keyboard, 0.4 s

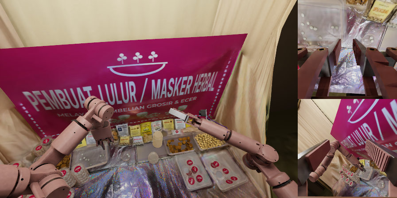R 91 379 392, -88 -13 46, 28 65 71, 68. L -227 683 431, -3 100 6, 96 1 30, 24. Base. Camera 833, 0 63 77, 100 0 0

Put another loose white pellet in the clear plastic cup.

L> a64 f76 s21 k8 e2 l2 x1 B 0 0 -0.1
